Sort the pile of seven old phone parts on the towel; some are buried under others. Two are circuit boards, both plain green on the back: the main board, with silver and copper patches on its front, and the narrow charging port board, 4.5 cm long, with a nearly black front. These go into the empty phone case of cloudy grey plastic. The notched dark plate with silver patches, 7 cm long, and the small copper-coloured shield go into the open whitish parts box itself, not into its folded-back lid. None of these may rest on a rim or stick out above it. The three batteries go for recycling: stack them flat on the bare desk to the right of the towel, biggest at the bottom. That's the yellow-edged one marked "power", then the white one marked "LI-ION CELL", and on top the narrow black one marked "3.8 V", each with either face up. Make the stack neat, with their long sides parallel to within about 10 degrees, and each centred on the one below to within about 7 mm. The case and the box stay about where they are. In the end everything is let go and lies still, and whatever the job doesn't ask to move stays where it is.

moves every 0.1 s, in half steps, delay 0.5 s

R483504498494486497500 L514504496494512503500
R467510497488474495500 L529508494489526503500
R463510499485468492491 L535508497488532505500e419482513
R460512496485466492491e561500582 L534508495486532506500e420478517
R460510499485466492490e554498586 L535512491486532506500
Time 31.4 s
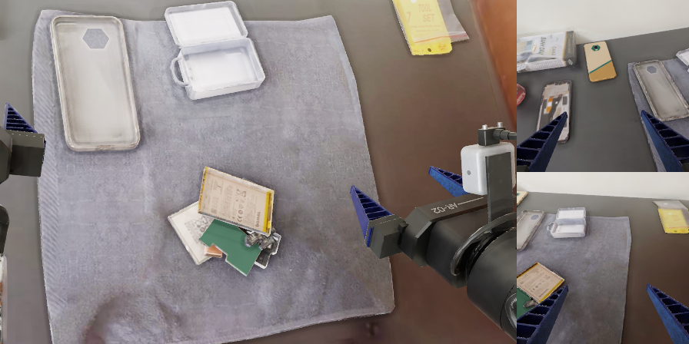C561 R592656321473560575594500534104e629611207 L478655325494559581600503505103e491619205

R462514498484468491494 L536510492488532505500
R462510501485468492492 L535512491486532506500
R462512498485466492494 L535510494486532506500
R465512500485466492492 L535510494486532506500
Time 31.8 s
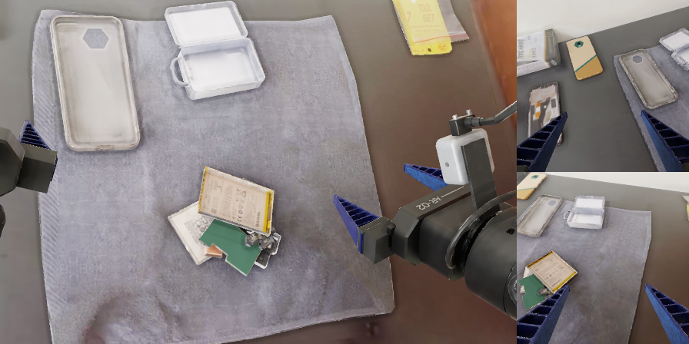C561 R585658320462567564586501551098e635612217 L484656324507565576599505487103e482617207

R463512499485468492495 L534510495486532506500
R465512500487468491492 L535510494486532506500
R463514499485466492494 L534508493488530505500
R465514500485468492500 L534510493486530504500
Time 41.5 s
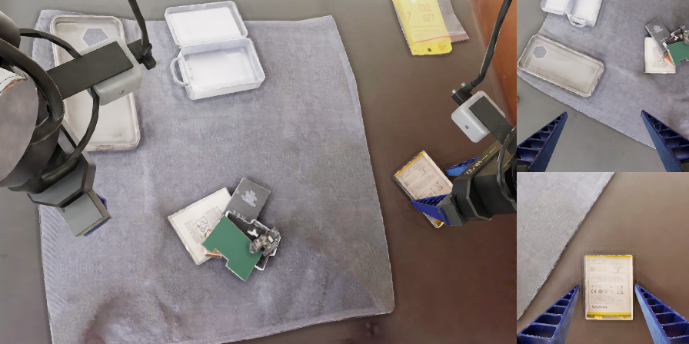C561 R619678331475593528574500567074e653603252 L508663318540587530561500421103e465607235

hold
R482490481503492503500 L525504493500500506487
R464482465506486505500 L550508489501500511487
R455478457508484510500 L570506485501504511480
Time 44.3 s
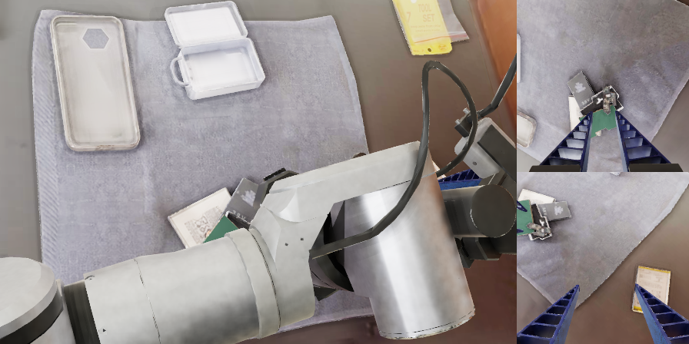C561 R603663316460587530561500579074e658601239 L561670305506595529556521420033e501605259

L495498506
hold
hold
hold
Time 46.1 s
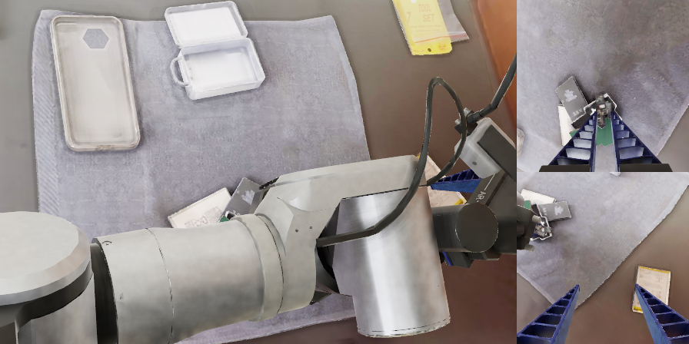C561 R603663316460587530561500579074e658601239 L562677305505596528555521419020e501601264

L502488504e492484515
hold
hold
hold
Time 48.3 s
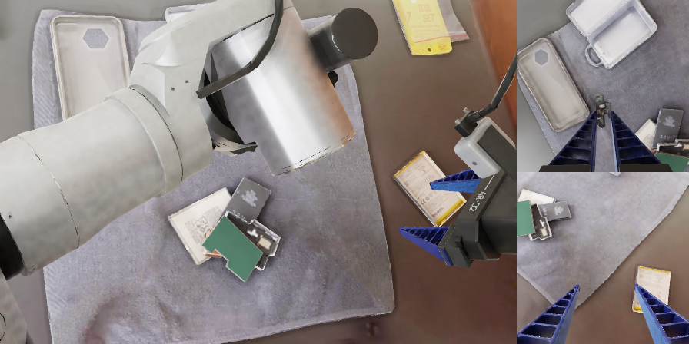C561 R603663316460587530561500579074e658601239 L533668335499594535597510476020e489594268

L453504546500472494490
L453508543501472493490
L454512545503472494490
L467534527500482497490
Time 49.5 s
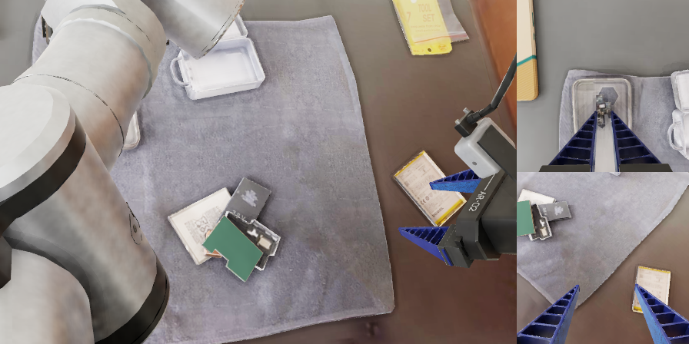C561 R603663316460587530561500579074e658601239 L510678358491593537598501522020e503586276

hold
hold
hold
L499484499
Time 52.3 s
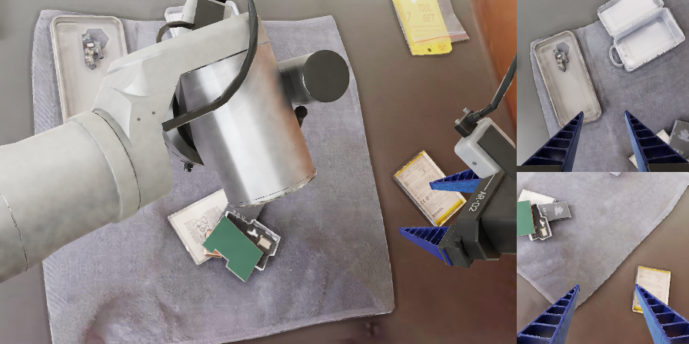C561 R603663316460587530561500579074e658601239 L529669333497590543599510488060e482595265

L544504437500522506500
L525502463500512503500
L522502469501510501500
L524502465500512503500
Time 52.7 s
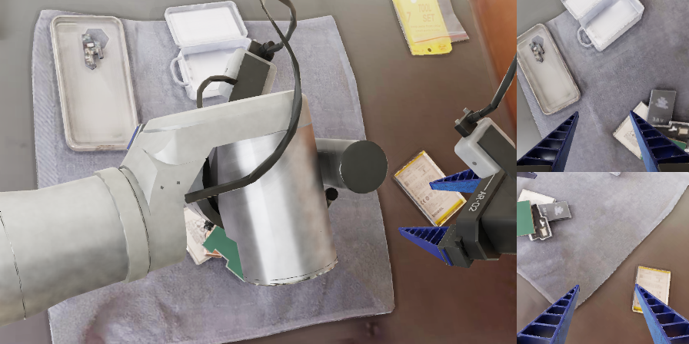C561 R603663316460587530561500579074e658601239 L537669322500589546595514473073e481598263

L528504458499514501500
L514502478500508503500
L510504480500506503500
L512502481501508501500
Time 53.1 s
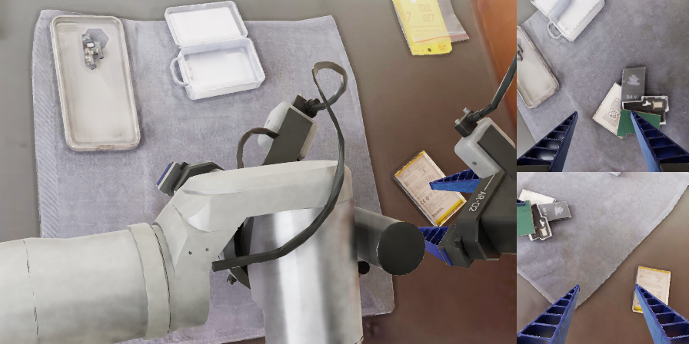C561 R603663316460587530561500579074e658601239 L544669313502588547591518462074e483601260

L513502480500508500500
L510502482
L509502484499504501500
L509502484500504503500
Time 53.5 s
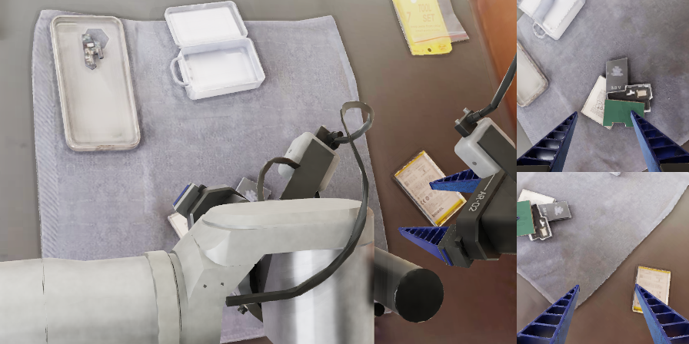C561 R603663316460587530561500579074e658601239 L548670307504588547587520456074e484602260

L509502487501504501500
L509502487500504500500
L505502488
L504500493
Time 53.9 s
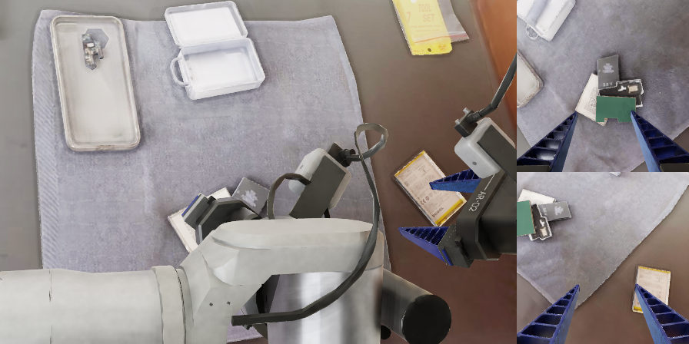C561 R603663316460587530561500579074e658601239 L550670304506588547585520452074e485602259

L501502496
hold
hold
hold
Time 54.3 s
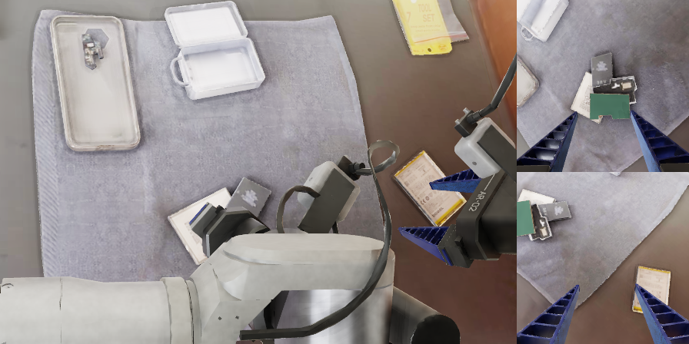C561 R603663316460587530561500579074e658601239 L552670302506588548584521450074e486603259

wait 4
L500522500
L500544500500502500500
L497538497
L496522499
L499508501500500500460
L497504500500500500460
L499500501500500500460
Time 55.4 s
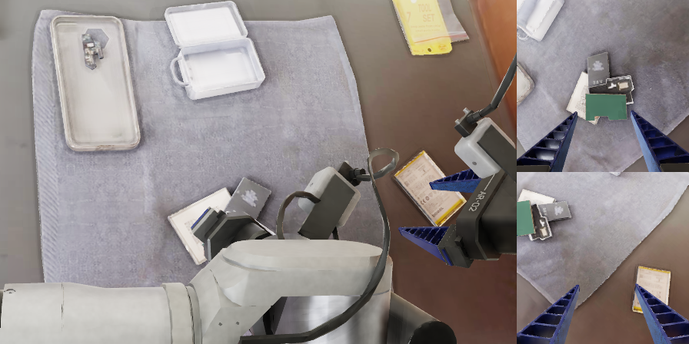C561 R603663316460587530561500579074e658601239 L553673302507588548584521449074e486604258

L497500500500500503460
L497500500500500503460
L496476504499504499490
L493454507497510497490
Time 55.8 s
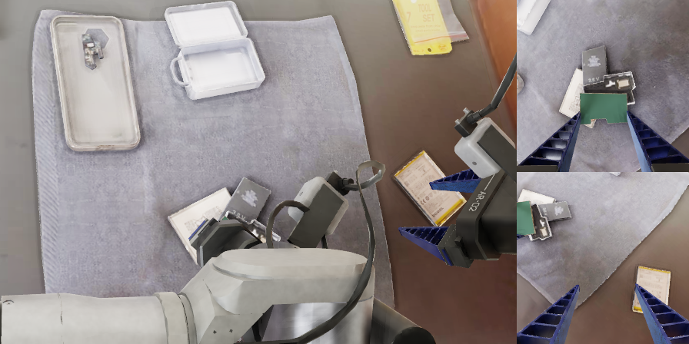C561 R603663316460587530561500579074e658601239 L552677302507588548583521449063e486605257

L490438518491520495490
L487436520487526494490
L489456525497514494490
L498484511
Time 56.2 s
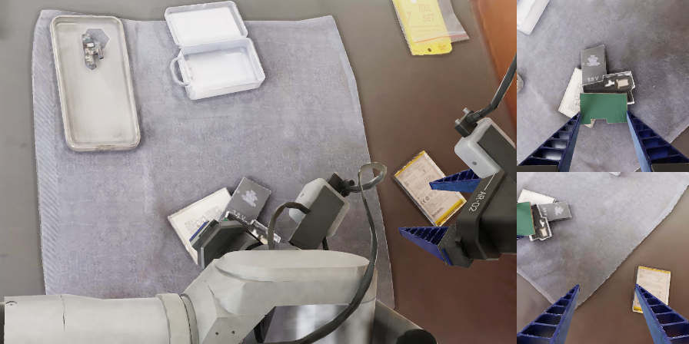C561 R603663316460587530561500579074e658601239 L552676301507588547583521448063e486604258

hold
hold
hold
L480502519497506500490
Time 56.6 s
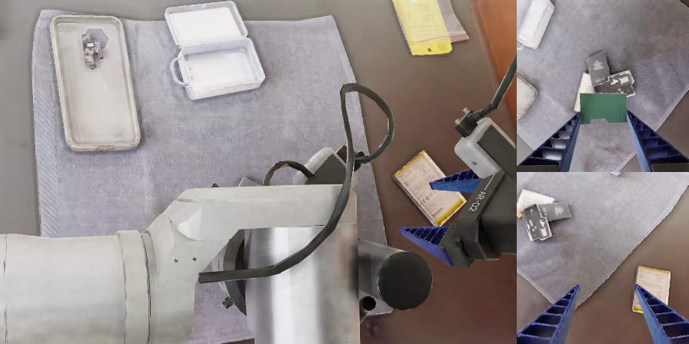C561 R603663316460587530561500579074e658601239 L550666303516591539576514436063e479598262

L460506539496512499490
L446504557496510499490
L447506552496512499490
L448504555497512497490
L446506554496510499490
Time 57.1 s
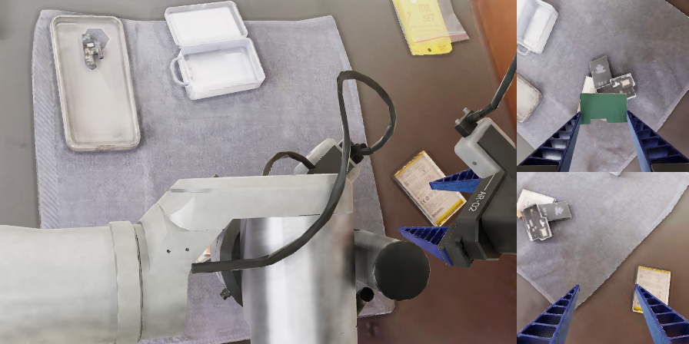C561 R603663316460587530561500579074e658601239 L549666304519591537573513433063e476595262

L446504557497510500490
L448504555497512497490
L446504557497512497490
L445506558496510499490
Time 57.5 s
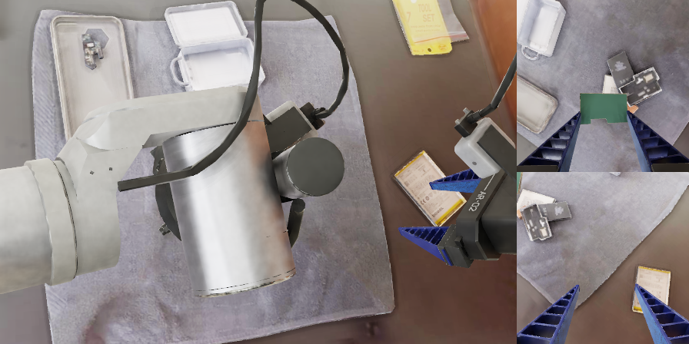C561 R603663316460587530561500579074e658601239 L540667313523592533567509426063e469590262

L446504557496510499490e512496511
L448504555496510499490e518498513
L450510552494510497490
L449510554496510499490
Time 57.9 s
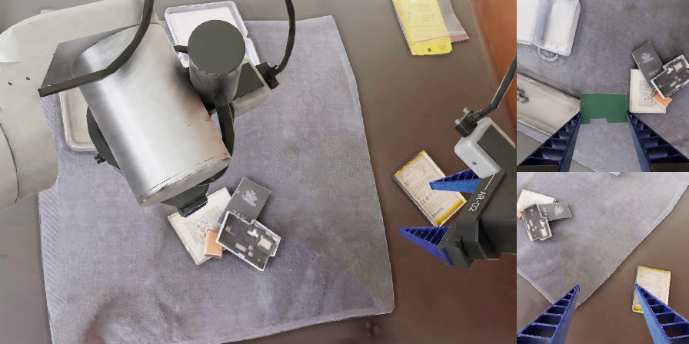C561 R603663316460587530561500579074e658601239 L530669323528592527559506419063e466586264

L461528540499504499490
L476546524499500499490
L490534508
L493516505
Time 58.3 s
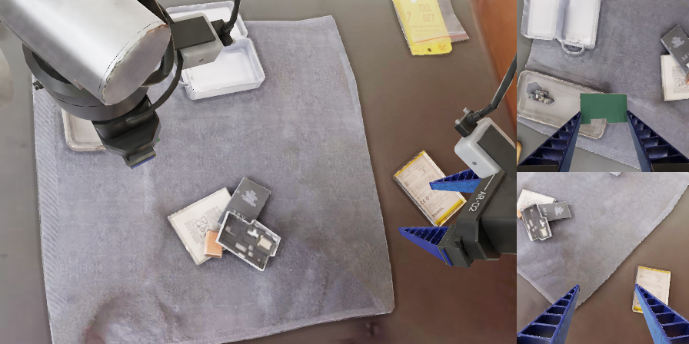C561 R603663316460587530561500579074e658601239 L520671333531593520550502413063e469584266

L500512506
L503508503500500500514
L501502501500500500508
L501502501500500500505
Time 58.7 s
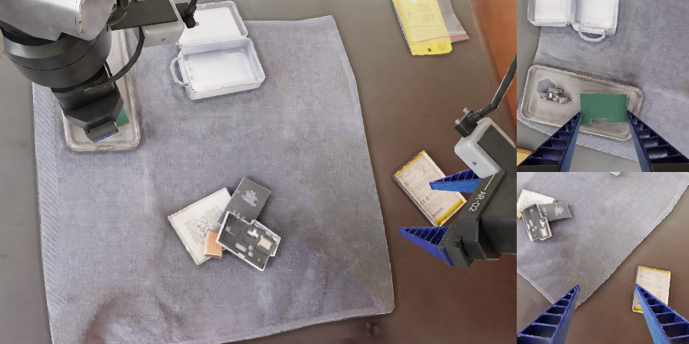C561 R603663316460587530561500579074e658601239 L513677340533593517545500411063e477585270

L501502499
hold
hold
L500484497
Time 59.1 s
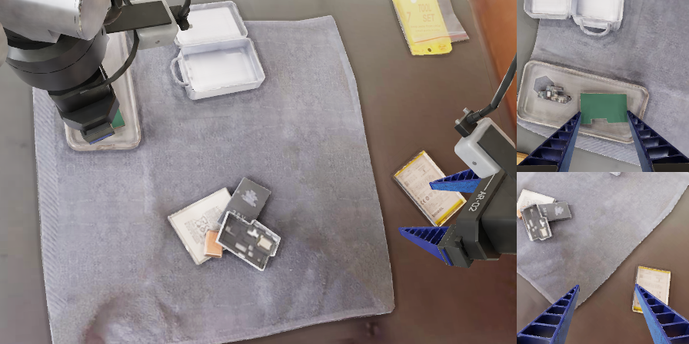C561 R603663316460587530561500579074e658601239 L513679340533593517546500411067e479586271

L499468499
L500452503
L504442504
L504462504
L503486503
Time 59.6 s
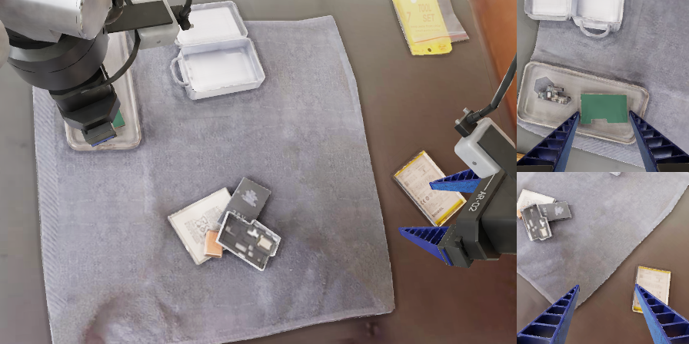C561 R603663316460587530561500579074e658601239 L513678340533593517546500411070e478585271

hold
hold
hold
hold
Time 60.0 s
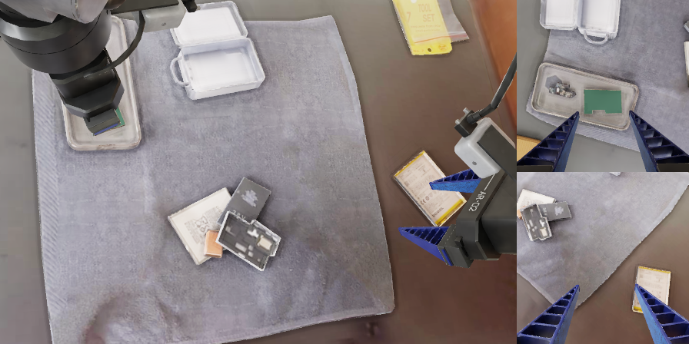C561 R603663316460587530561500579074e658601239 L513671340533593517546500411070e474583270

R489502498504486496500 L496492480503494497500
R477504496507472493500 L491486459504490493500
R471504496507466493500 L491486444505492491500
R476504497508464491500 L497482444505490491500
R477506496508464491500 L497482444505490491500
R476506494507466490500 L497482444507492490500
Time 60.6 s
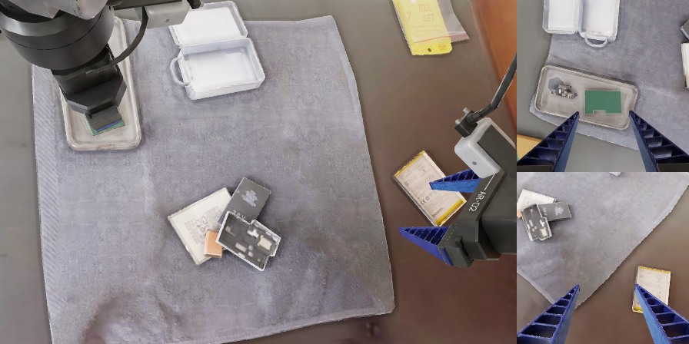C561 R602663316460587530559500581074e658601240 L513669340533593518547500412070e471582269

R477506496507466490500 L493482442505492491500
R477508496507464490500 L493482442505490491500
R478508494507466490505 L500488467503494494500
R478506494507466490505 L505498488e496508486
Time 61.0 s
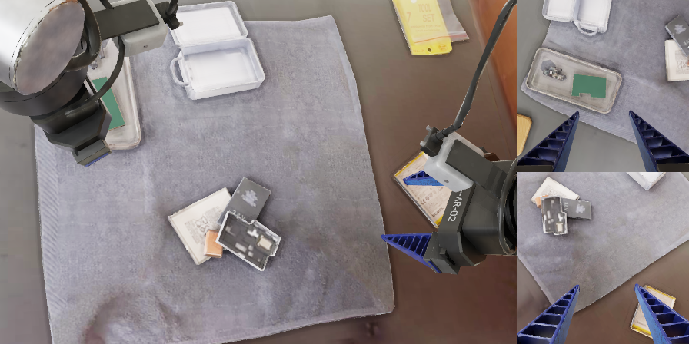C561 R595664315457587524537492593074e657601244 L510666329536590524555501416070e457582258

R480508495507464490500 L503498503e503510497
R479508497508464491500
R480508495508466491500
R480508495507466490500e504472549
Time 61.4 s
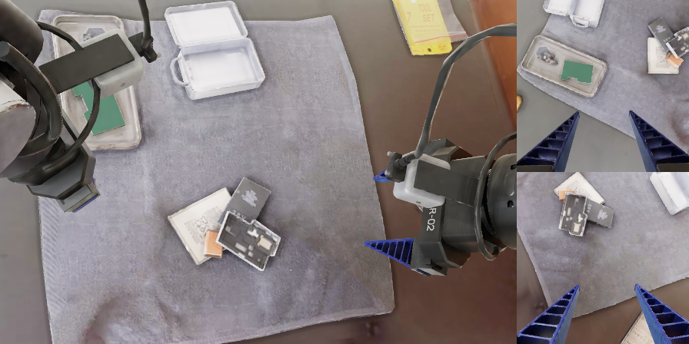C561 R589665314457588518511486598075e656600250 L508663318539587530561500421070e448580247

R479508497507464490500e506466556
R482506500509464490500
R480508495509466490500
R479508497507466490500e488476549
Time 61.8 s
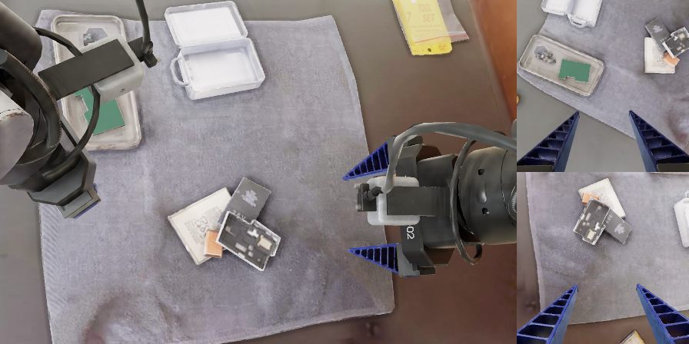C561 R581666312458590511481479596078e654599258 L508662318539587530561500421070e447581246

R471506493505464491505e486472555
R483506501509464490505
R480508498509466490500
R483508501509466490500
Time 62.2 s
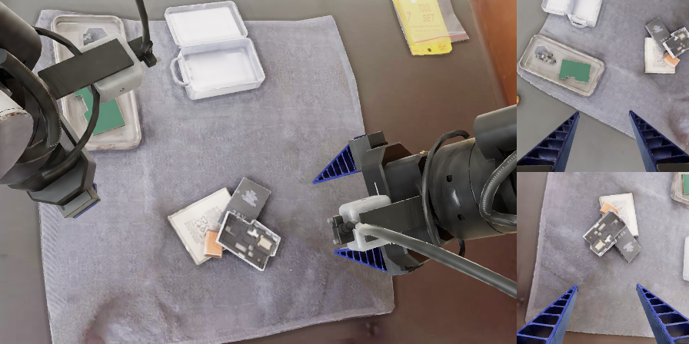C561 R576667311461592506458476588078e653596266 L508662318539587530561500421070e447581246

R483508501509464490500e470416581
R486508504509466490500e457412580
R497504506505482491500
R503504508505484491500
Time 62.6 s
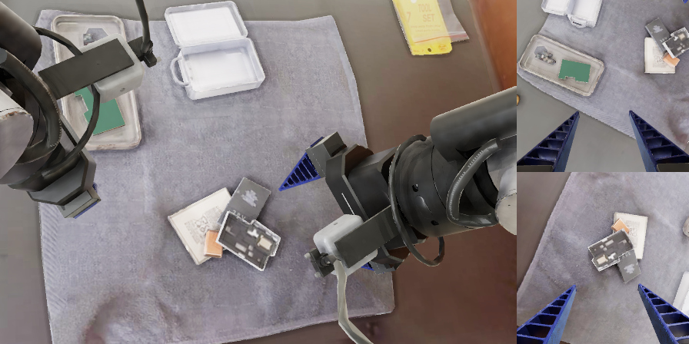C561 R569668309465594501435475572082e649590277 L508662318540587530561500421070e447581246

R493506502505480494500
R483504501505478494500
R492502500503488497500e465458527
R494502503503490497500
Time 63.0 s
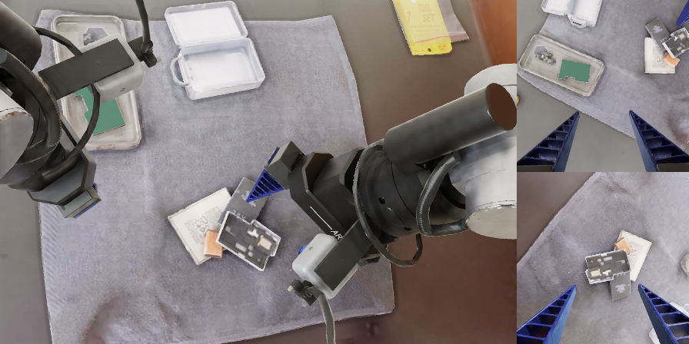C561 R563669308469595498419475553082e642576292 L508662318540587530561500421070e447581246

R497504500504488496500
R489502501503486497500
R490502499503486497500e458462519
R492502506506486497500
